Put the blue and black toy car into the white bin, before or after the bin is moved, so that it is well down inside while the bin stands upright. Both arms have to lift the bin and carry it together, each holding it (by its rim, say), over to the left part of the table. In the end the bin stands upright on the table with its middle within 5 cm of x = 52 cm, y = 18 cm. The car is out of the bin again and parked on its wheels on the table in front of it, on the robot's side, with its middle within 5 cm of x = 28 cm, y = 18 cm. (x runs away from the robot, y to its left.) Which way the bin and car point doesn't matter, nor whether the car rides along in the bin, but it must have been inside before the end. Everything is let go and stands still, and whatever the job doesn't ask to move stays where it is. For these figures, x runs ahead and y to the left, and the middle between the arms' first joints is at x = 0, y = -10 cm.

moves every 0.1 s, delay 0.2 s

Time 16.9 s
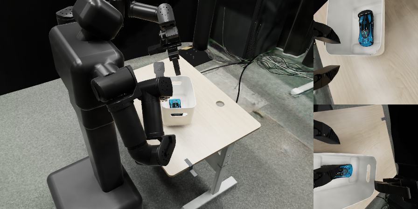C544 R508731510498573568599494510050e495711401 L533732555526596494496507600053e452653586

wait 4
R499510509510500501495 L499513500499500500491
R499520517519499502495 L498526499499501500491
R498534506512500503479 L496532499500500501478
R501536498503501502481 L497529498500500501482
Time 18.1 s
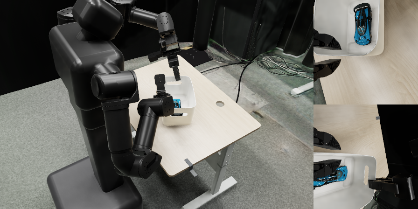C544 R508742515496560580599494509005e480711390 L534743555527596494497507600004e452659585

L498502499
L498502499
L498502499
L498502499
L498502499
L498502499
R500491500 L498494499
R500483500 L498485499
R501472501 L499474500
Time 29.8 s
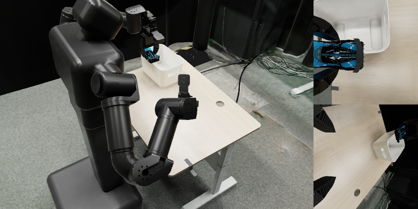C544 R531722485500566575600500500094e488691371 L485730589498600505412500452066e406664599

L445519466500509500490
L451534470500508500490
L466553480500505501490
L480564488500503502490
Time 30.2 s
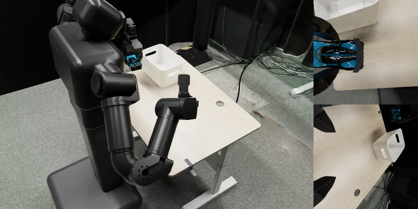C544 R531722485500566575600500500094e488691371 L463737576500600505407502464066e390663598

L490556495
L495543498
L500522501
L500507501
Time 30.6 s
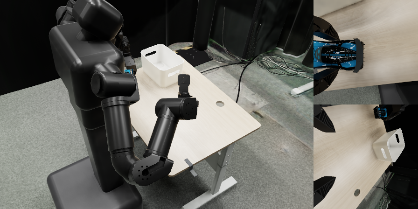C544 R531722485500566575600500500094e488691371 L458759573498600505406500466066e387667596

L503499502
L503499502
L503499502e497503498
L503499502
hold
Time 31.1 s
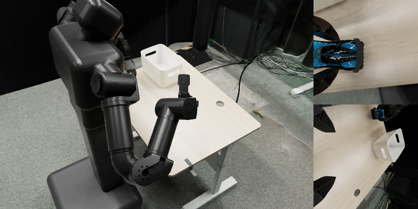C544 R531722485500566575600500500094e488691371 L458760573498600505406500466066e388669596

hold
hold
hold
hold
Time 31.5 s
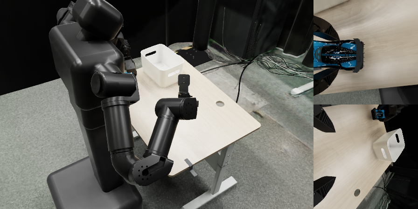C544 R531722485500566575600500500094e488691371 L458760573498600505406500466066e387669595

hold
L500514500
L500528500
L498534499
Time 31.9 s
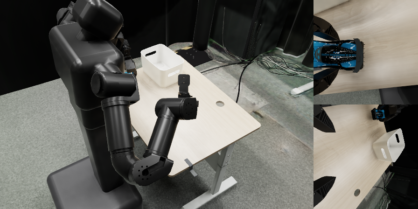C544 R531722485500566575600500500094e488691371 L459762573499600506406501467066e388671595

L497532499
L497520499499500500529
L497509499499500500529
L498502500500500500527
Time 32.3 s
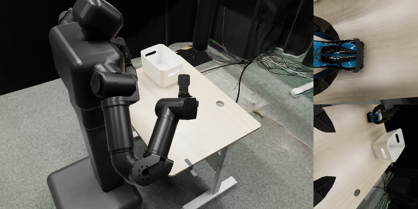C544 R531722485500566575600500500094e488691371 L459774573499600505406501467067e390675594

L498501501500499501514
L498501501
hold
hold
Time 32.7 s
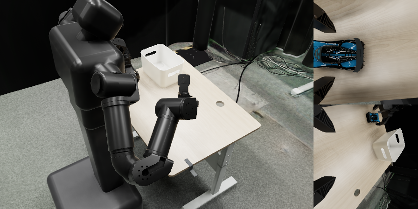C544 R531722485500566575600500500094e488691371 L458774573499600505406500467095e390675594

hold
L499488500
L500477500
L501459501
L500448503
L498445505
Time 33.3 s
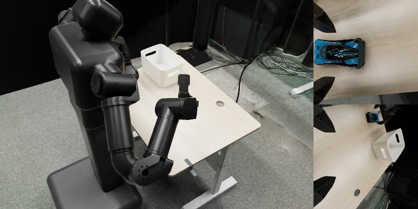C544 R531722485500566575600500500094e488691371 L457766573497600504406499466095e387671595

L496448505
L496460503
L498471502
L499486501
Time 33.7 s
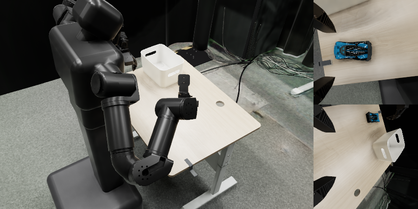C544 R531722485500566575600500500094e488691371 L455745574498600505406500466095e382662596

L501495501
hold
hold
hold
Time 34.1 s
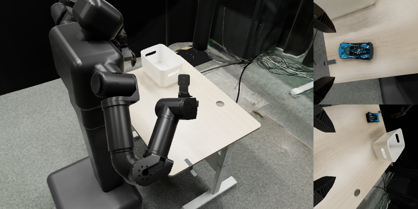C544 R531722485500566575600500500094e488691371 L455743574498600505406500466095e381660595

hold
hold
hold
hold
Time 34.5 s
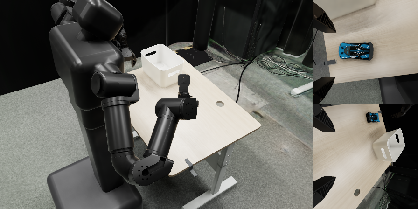C544 R531722485500566575600500500094e488691371 L455743574498600505406500466095e381660595

hold
hold
hold
hold
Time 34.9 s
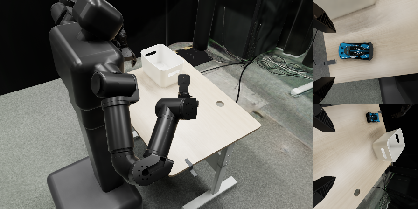C544 R531722485500566575600500500094e488691371 L455743574498600505406500466095e381660595

hold
hold
hold
hold
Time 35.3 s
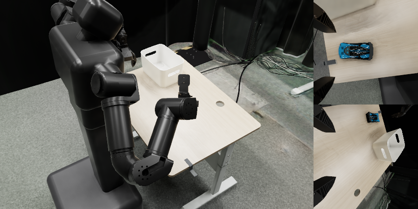C544 R531722485500566575600500500094e488691371 L455743574498600505406500466095e381660595

done
